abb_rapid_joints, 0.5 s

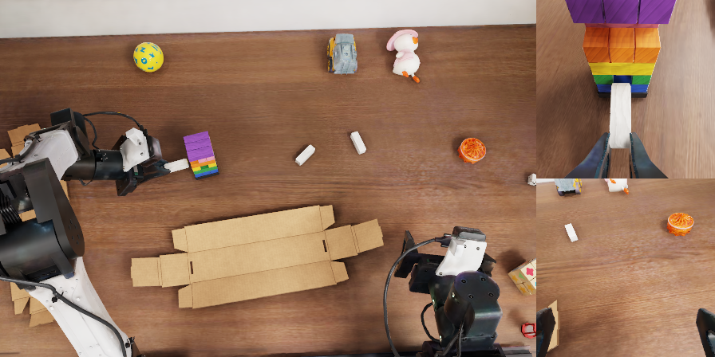R joints 2 4 7 -31 8 7, 212 -267 117, 88 -11 -47, -15 -99 -4, 100. L joints 16 127 81 -49 53 96, 399 228 41, 18 -78 -60, -97 -23 1, 14. Camera 33 30 896, 37 -1 -93, -3 -100 0
T_ROB_R: MoveAbsJ [2.2,4.3,7.1,-30.7,8.3,6.8], vmax, fine, tool0;
T_ROB_R: g_MoveTo 99.6;
T_ROB_L: MoveAbsJ [15.9,126.8,80.6,-48.8,52.6,96.0], vmax, fine, tool0;
T_ROB_L: g_MoveTo 13.9;

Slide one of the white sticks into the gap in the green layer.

T_ROB_L: MoveAbsJ [15.1,126.5,79.9,-47.5,52.8,94.8], vmax, fine, tool0;
T_ROB_L: g_MoveTo 9.3;
